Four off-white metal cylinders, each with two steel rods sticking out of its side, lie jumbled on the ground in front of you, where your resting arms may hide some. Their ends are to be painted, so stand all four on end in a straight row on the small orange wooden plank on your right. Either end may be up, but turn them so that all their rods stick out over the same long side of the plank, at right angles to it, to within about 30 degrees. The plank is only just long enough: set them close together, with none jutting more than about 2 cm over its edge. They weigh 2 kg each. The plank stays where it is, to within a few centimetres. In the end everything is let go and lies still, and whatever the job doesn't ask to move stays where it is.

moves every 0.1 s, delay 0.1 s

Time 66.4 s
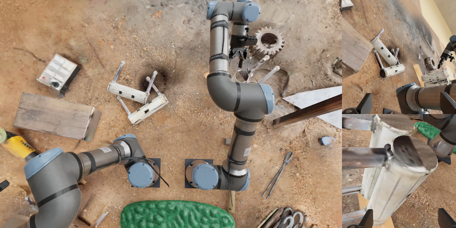C578 R579758365494566425412461473087 L348698232558547567561421502088

R490485513526495522500
R490485513526495521500
R490485513525495519500
R490485513524495518500
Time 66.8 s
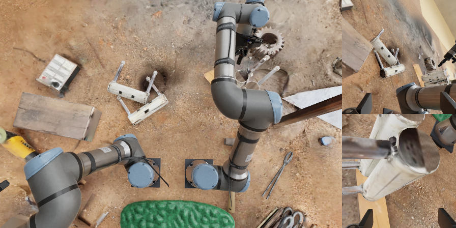C578 R577755368483579441421453460087 L348698232558547567561421502088

R493488510518496513500
R495491506512497508500
R497494503507498505500
R499497501504499502500
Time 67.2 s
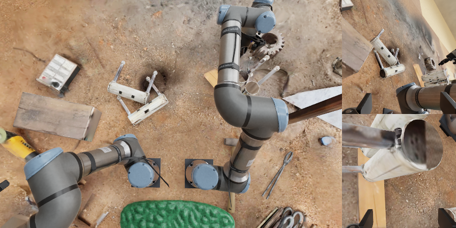C578 R575753370476584452427452451087 L348698232558547567561421502088

R499498501
hold
hold
hold
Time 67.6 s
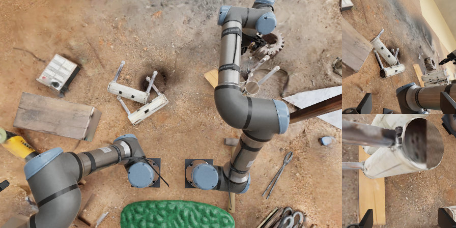C578 R575752370476585453428452450087 L348698232558547567561421502088

R498501501
R490505505501499500500
R478512512503498499500
R461520520505497499500
R444528527508495498500
